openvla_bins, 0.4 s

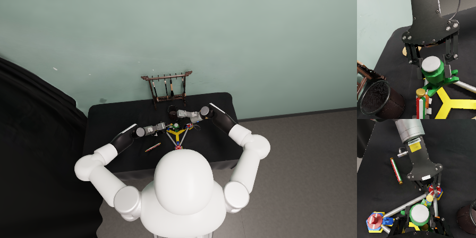R -13 49 1198, -78 34 53, -10 -90 43, 34. L -84 53 1267, 71 -15 69, 28 96 -8, 14. Camera 1267, -2 -44 -90

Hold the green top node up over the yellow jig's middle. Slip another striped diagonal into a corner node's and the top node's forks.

129 128 128 128 128 128 0 133 131 129 128 128 128 0
